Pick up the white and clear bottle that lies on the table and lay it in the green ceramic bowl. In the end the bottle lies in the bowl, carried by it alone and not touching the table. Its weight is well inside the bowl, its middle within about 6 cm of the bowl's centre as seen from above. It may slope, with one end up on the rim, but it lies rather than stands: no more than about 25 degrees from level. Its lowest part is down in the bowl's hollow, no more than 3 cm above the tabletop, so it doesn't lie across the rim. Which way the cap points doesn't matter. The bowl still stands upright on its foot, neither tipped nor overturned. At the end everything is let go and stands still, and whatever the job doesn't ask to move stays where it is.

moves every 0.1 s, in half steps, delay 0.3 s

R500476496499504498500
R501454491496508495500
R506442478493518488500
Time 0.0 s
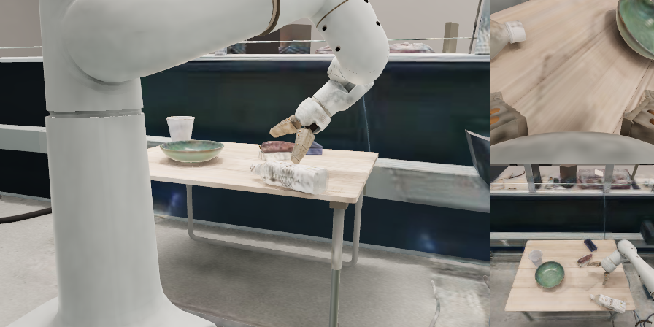C513 R524556531428569502531534411158e544472446

R506444467491526482500e491406441
R510454457490528480500e486404434
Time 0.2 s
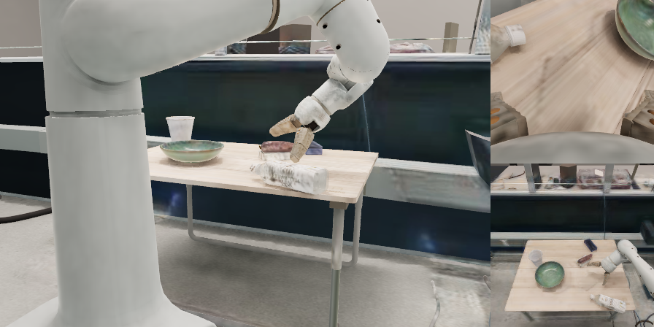C513 R523555531428570502530534411158e544471446

R513464453487528479500
R511476452488528481500
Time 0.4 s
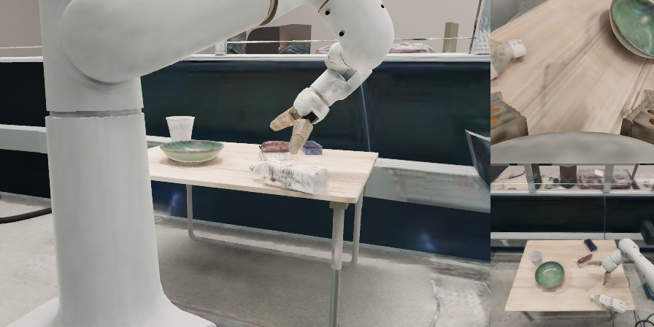C513 R523549528432573505524528407158e543463440

R511480454490528480500
R510484455490528480500
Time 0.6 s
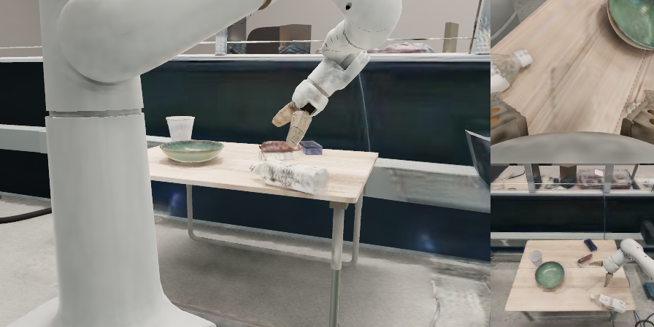C513 R523545524438578508515523404158e542454434

R509486458487528479500
R509492458487528479500
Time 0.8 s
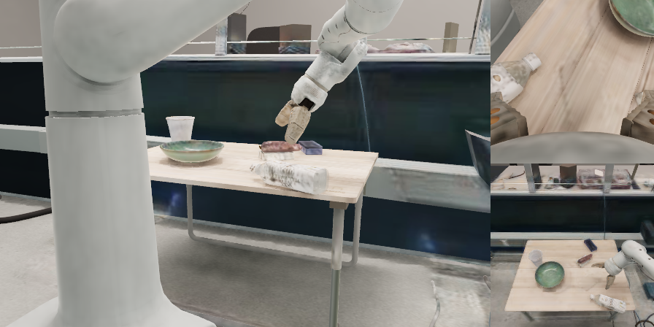C513 R524543520444582511506517402158e540448428

R507494458488528481500
R508496456488528481500
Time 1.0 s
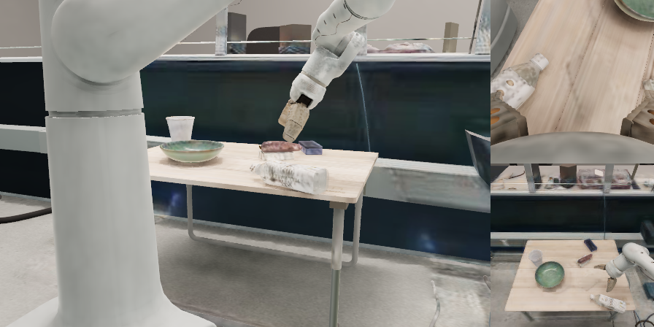C513 R525543515451586513496512401158e538442424

R509498458487528479500
R509500458487528479500
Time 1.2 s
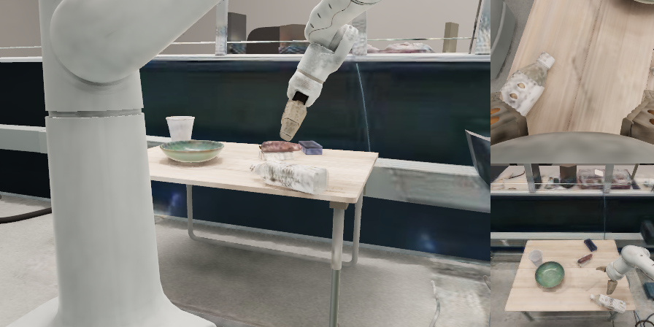C513 R525542512459590513486508401158e535437420

R507500458488528481500
R507504458488526481500
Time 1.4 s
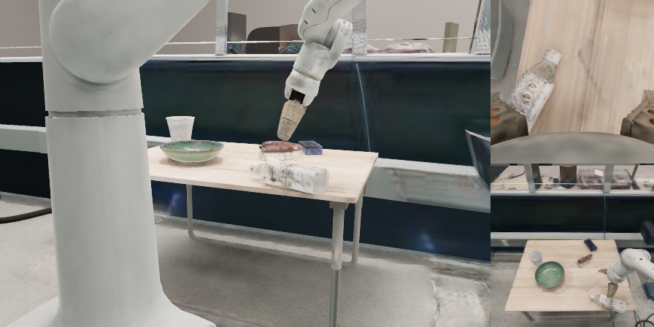C513 R525543507466593513476504403158e533432418

R507506458487526479500
R504510457488526481500
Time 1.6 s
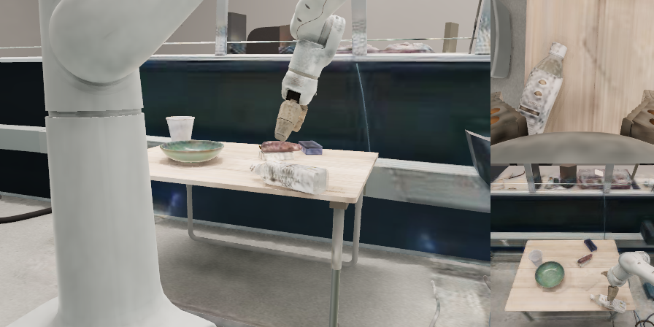C513 R526543503474596511465502406158e530427416

R503512460491522482500
R504508472493514488500
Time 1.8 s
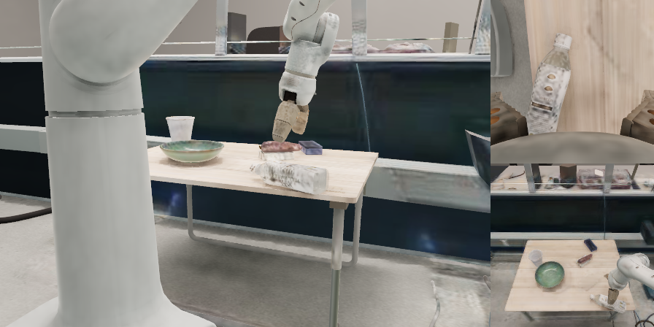C513 R526544499480597510458500409158e528424415

R501508482494510492500
R502512484495510493500
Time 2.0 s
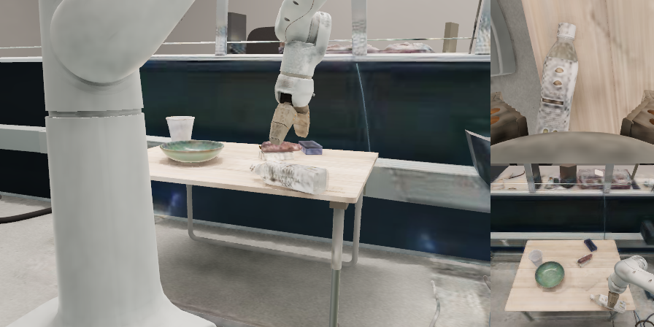C513 R527546494489599506446499416158e525420415

R500514485496506495500
R501510487498506494500
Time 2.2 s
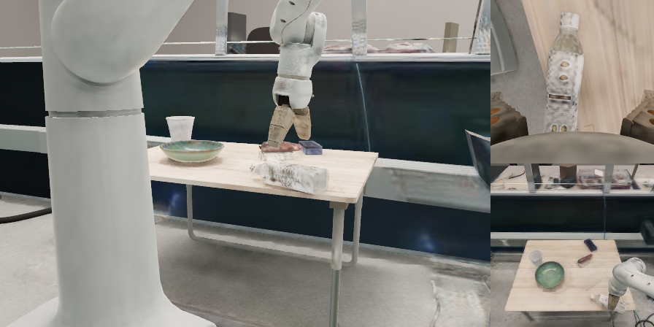C513 R527547491493600504442499418158e524419415

R502508488498506494500
R501506491
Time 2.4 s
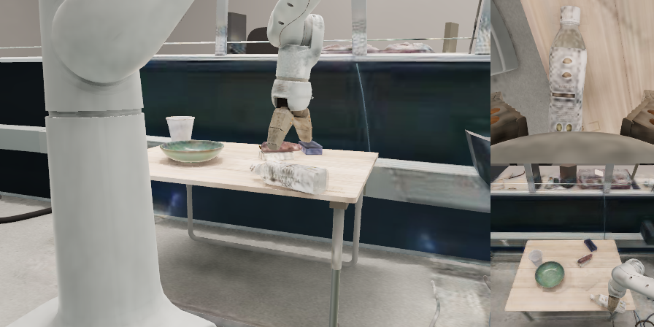C513 R527548489495600503439499421158e524418416

R501506493498502496500
R501506493498504496500
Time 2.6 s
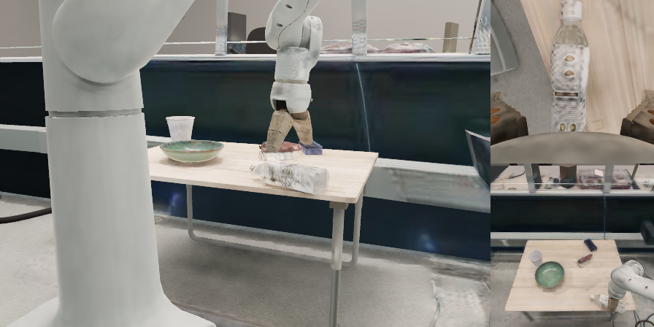C513 R527549488497600502437500422158e524418416

R501506493497504497500
R501504493
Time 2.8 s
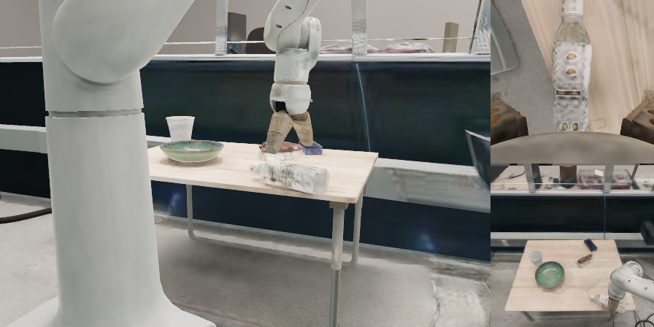C513 R527550487498600501436500423158e523418416

hold
hold
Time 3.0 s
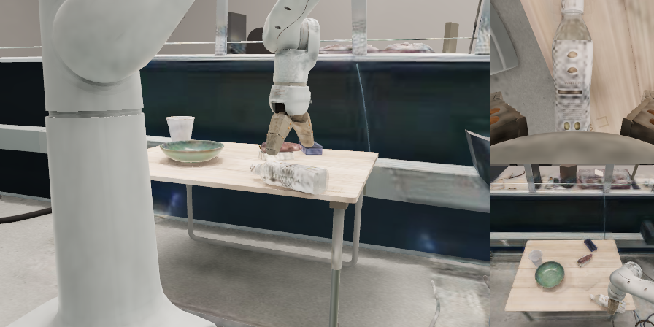C513 R528551486499600501435500424158e523418417

hold
hold
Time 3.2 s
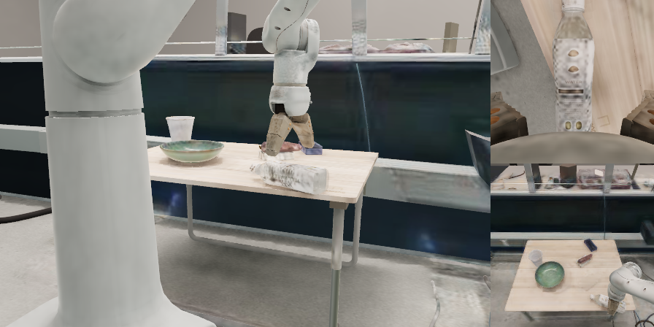C513 R527551486500600500435500424158e523418417

R500522500502502499460
R501540502502502499460
R497534497498500501472
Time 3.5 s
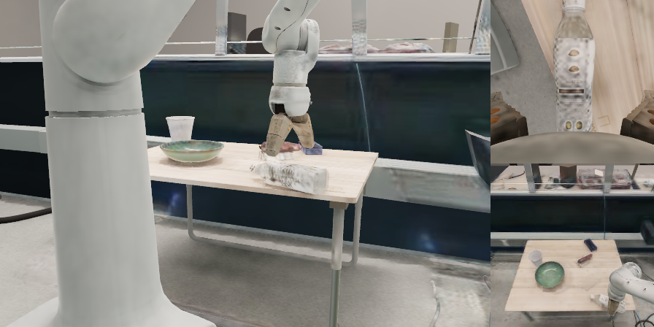C513 R527551486500600500435500424158e523418417

R496528500498500501490
R498530501
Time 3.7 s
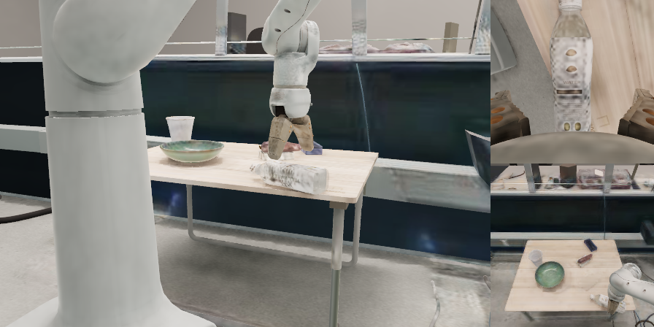C513 R528553486501600501434501425134e524419418

R497530499
R495526498
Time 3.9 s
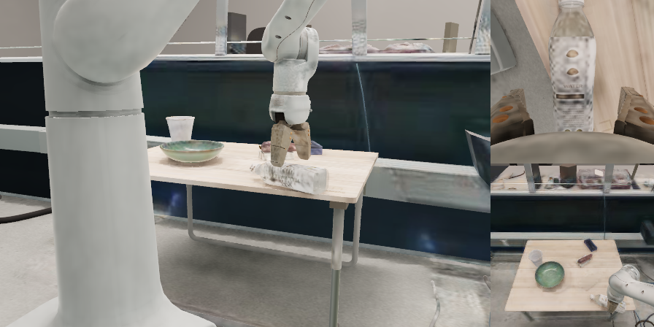C513 R528556486501600501434501425117e526420419

R496520500
R497516499
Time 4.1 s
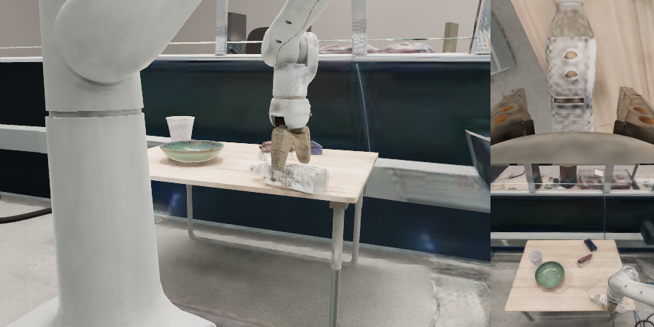C513 R528559486501600501434501425115e527422420

R497516499
R497516499
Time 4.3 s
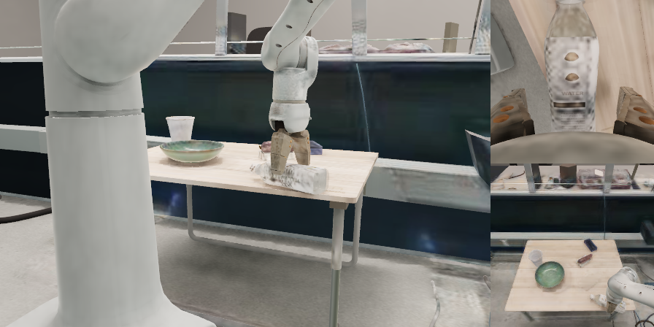C513 R528561486501600500434501425115e527423421

R497514499
R498514501
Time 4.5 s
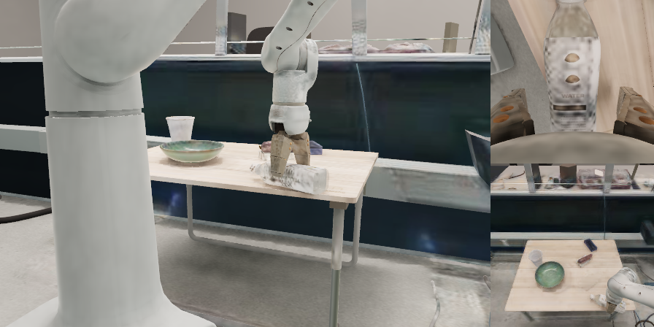C513 R528562486501600500434501425115e528424422

R498510501
R497506499
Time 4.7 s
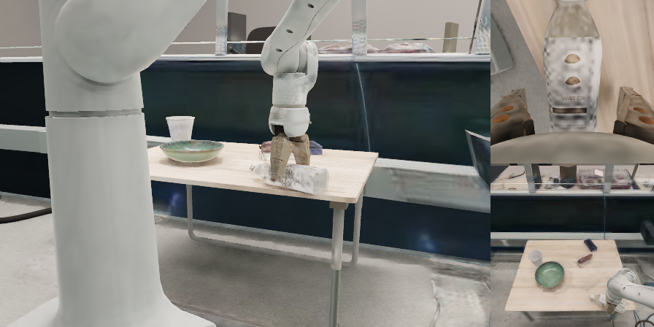C513 R528563486501600500434501425115e528424422

hold
hold
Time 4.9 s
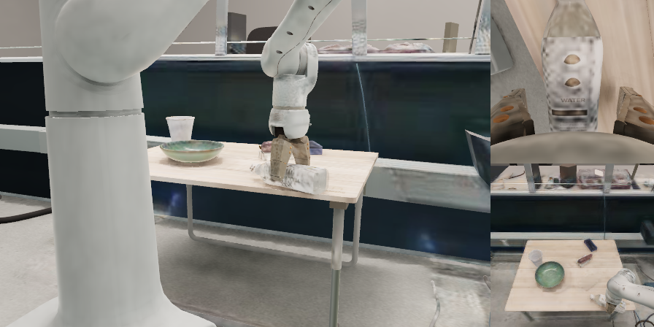C513 R528564486501600500434501425115e529425423

hold
hold
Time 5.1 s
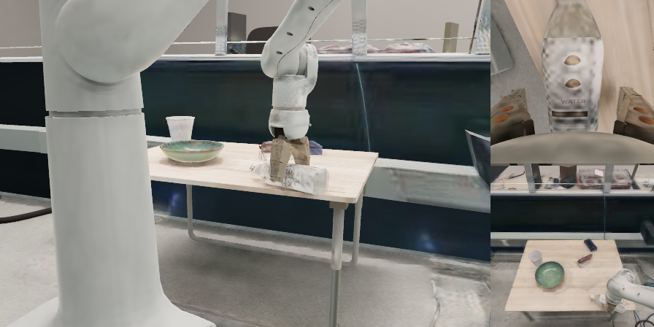C513 R528565486501600500434501425115e529425423

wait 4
R500500500500500500460
R500500500500500500460
R500500500500500500460
R500500500500500500460
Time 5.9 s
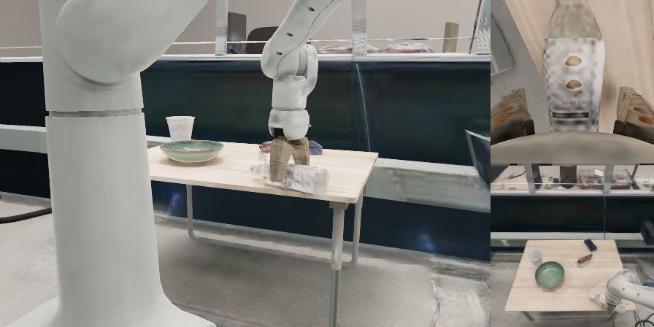C513 R528565486501600500434501425108e529425423

R500500500500500500460
R500500500500500500460
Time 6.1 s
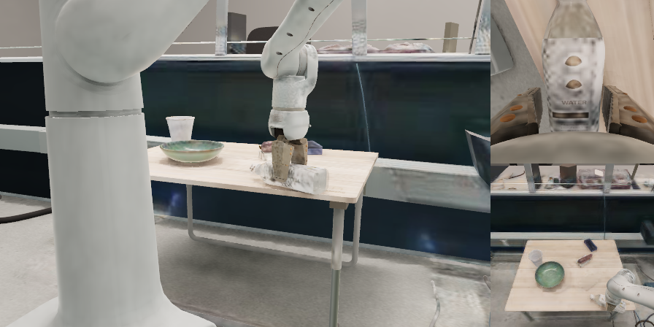C513 R528565486501600500434501425076e529425423

R500500500500500500460
R500500500500500500460
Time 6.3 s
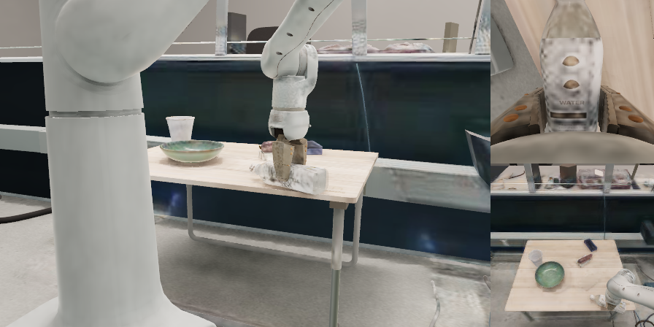C513 R528565486501600500434501425065e529425423

R497466503
R494434507
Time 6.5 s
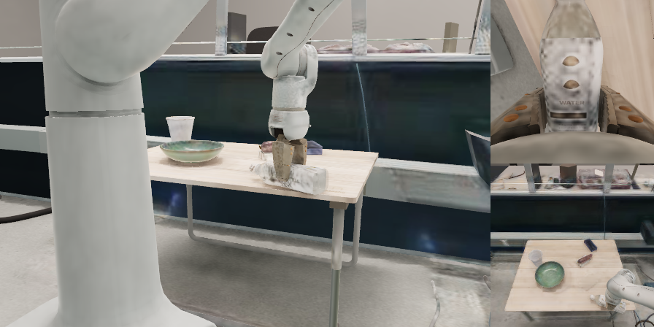C513 R528565486501600500434501425064e529425423

R489408522
R484400530
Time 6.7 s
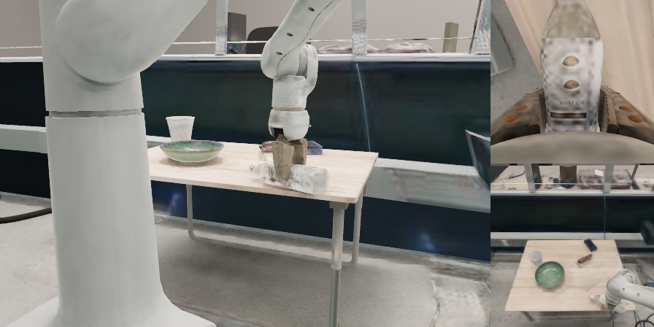C513 R527564485500600500434500425064e529425423

R490436523
R500474511
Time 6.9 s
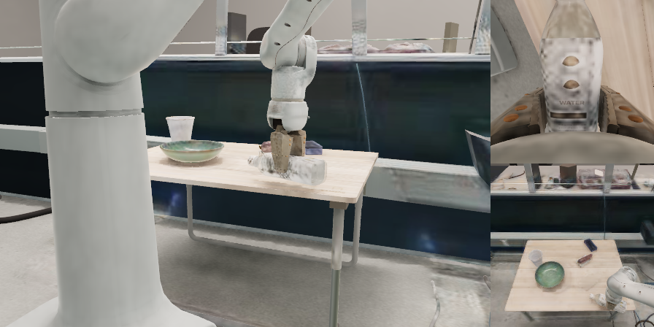C513 R526557486500600499434499425064e526421421

R501494502
R501494502
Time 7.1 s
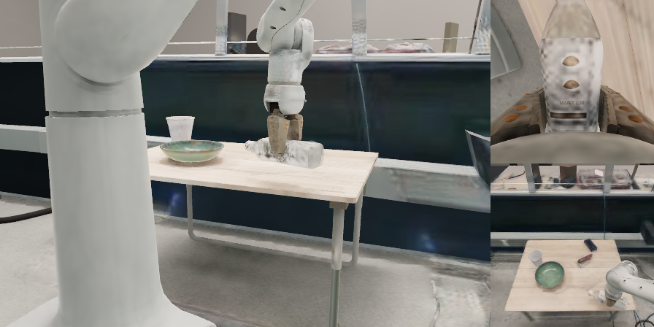C513 R525549489500600500434500425064e523418419

R498496501
R499496503
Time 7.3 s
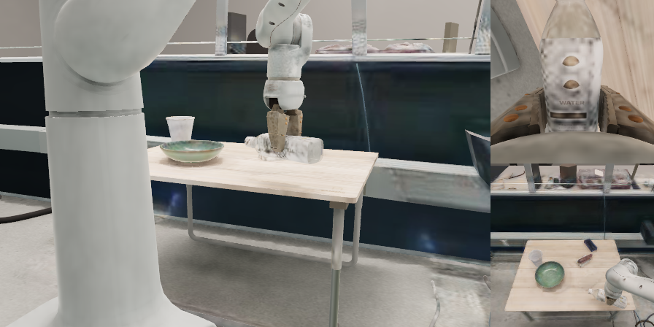C513 R525547489501600500434500425064e522417419

R501496502
R501496502
R499496503
R499496503
R501496502
R501496502
R499496503
R482488520
R467480540
R452476556503494501490
R448478558503490503490
R450478557503490503490
